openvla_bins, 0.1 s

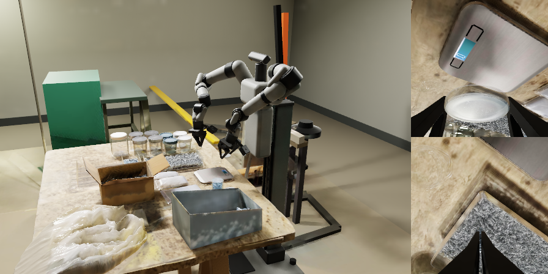R -28 40 1958, 9 96 28, -58 28 -76, 2. L 99 90 1821, -26 81 53, -65 27 -71, 55. Camera 831, 0 -94 -34

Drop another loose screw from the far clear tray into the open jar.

139 128 130 131 122 125 0 128 128 128 128 128 128 126
